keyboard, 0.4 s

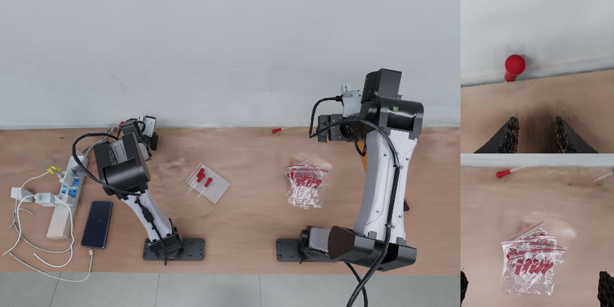R 290 557 376, -1 89 46, 100 2 0, 94. L -352 840 556, -16 63 76, 96 28 -3, 30. Camera 859, 0 88 48, 100 1 0

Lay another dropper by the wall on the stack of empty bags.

L> a2 f8 w7
